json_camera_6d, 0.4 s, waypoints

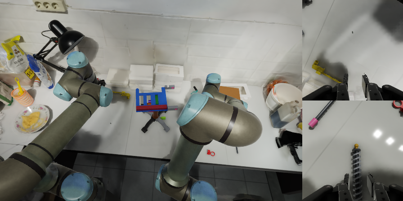R 368 108 1153, 11 73 67, -87 40 -29, 35. L -306 -43 993, -4 39 92, -92 35 -19, 27. Camera 1053, 2 -56 -83
{"right": {"position": [0.368, 0.108, 1.153], "rotation": [0.486, 0.548, -0.681, -0.866, 0.404, -0.293], "gripper": 0.035}, "left": {"position": [-0.306, -0.043, 0.993], "rotation": [0.398, 0.851, -0.342, -0.917, 0.354, -0.185], "gripper": 0.027}}

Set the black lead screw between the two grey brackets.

{"right": {"position": [0.373, 0.128, 1.170], "rotation": [0.487, 0.548, -0.680, -0.866, 0.405, -0.293], "gripper": 0.035}, "left": {"position": [-0.306, -0.043, 0.993], "rotation": [0.398, 0.851, -0.342, -0.917, 0.354, -0.185], "gripper": 0.028}}
